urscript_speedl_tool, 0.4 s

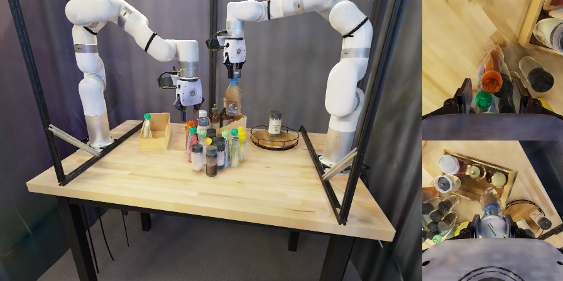R 110 171 1195, 1 100 -1, 75 0 66, 40. L -88 317 999, -1 100 0, 77 0 64, 54. Camera 502, 0 39 92, 100 0 0

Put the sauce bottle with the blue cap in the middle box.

speedl(in_tool([-0.002, 0.001, -0.108, 0.00, 0.02, -0.10]), a=5) # right
rq_move(255) # right
speedl(in_tool([0.001, -0.001, 0.017, 0.00, 0.00, 0.00]), a=5) # left
rq_move(99) # left
